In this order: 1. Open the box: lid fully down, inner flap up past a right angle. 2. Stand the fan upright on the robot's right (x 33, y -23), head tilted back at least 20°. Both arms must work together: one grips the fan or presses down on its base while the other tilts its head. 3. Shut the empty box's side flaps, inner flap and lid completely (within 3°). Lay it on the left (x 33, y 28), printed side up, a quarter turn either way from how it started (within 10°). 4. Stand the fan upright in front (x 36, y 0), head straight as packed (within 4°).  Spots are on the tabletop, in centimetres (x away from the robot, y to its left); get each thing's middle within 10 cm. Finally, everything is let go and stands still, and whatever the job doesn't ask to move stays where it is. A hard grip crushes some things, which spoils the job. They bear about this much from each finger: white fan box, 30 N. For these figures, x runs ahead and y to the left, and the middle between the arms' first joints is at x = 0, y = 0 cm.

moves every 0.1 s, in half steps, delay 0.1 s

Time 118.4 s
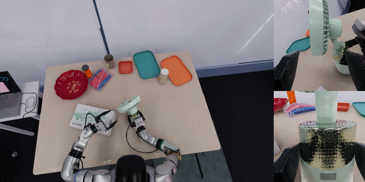C567 R491751317458510590591501542068e548732256 L466717302580509560550546427064e416714231

R488506495504496504490
R486508495
R488506493
R490506493
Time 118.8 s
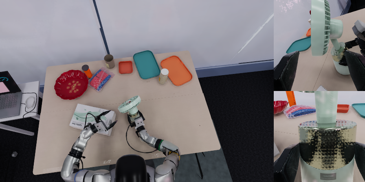C567 R490751318457507590590503543068e547733255 L466717303580509560550546427064e416714231

R492506492
R492506492
R492504492
R492506492
R492504492
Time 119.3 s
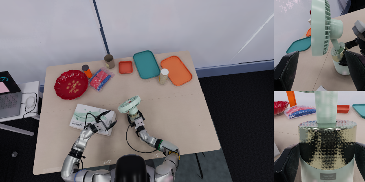C567 R490751318457506590590502543068e547733255 L466717303580509560550546427064e416714231

R492504494
R494504494
R496504496
R498504498
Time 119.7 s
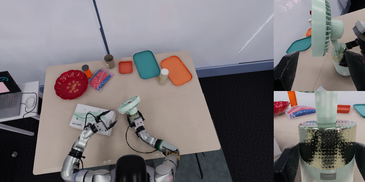C567 R489751317456506590590503544068e547734255 L466717303580509560550546427064e416714232

hold
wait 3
L525498514504494500500
L545498523506492502500
L545502519504494504500
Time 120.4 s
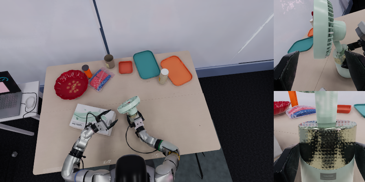C567 R489751317456506590590503544068e547734255 L470716305578507562552548429064e417715233

L535510518500496504500
L529510520
L529508520500498502500
L515510513
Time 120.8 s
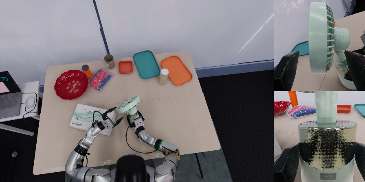C567 R489751317456506590590503544068e547734255 L476716308577507563552549431064e419717238

L511510511498498502492
L511504511500498502492
L515502511500500500495
L513504511
